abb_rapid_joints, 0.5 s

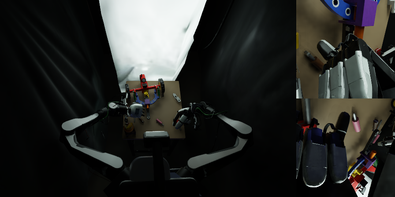R joints -32 -51 67 42 -39 -43, 308 -158 65, -32 94 -14, -51 -4 86, 66, tips 47 118 64, 48 28 72, 27 74 -2, 39 71 -18, 48 69 -36. L joints 31 -56 61 95 -36 29, 425 121 49, 13 0 -99, 4 -100 0, 30, tips 32 -107 65, 36 -42 72, 25 -74 9, 40 -72 -4, 57 -69 -15. Camera -100 38 1163, 49 -1 -87, 1 -100 1
T_ROB_R: MoveAbsJ [-32.3,-51.3,67.5,42.0,-39.5,-43.4], vmax, fine, tool0;
T_ROB_R: g_MoveTo 65.6;
T_ROB_R: Set_thumb [47.0,118.2,64.0];
T_ROB_R: Set_index [48.2,27.7,72.0];
T_ROB_R: Set_middle [27.2,73.7,-2.4];
T_ROB_R: Set_ring [39.0,71.2,-18.0];
T_ROB_R: Set_little [47.9,68.8,-36.1];
T_ROB_L: MoveAbsJ [30.9,-55.5,61.3,95.0,-36.3,29.4], vmax, fine, tool0;
T_ROB_L: g_MoveTo 29.9;
T_ROB_L: Set_thumb [32.5,-106.8,64.8];
T_ROB_L: Set_index [36.0,-42.0,72.1];
T_ROB_L: Set_middle [25.2,-74.0,8.7];
T_ROB_L: Set_ring [40.4,-72.3,-4.4];
T_ROB_L: Set_little [57.0,-69.2,-15.4];

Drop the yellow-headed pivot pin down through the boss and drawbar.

T_ROB_R: g_MoveTo 70.5;
T_ROB_R: Set_thumb [47.0,118.1,64.0];
T_ROB_R: Set_index [48.2,27.8,72.0];
T_ROB_R: Set_ring [39.1,71.2,-17.9];
T_ROB_R: Set_little [47.8,68.7,-36.2];
T_ROB_L: MoveAbsJ [31.3,-56.4,64.8,94.5,-39.8,28.6], vmax, fine, tool0;
T_ROB_L: g_MoveTo 28.0;
T_ROB_L: Set_thumb [32.5,-106.2,64.7];
T_ROB_L: Set_index [36.0,-42.3,72.0];
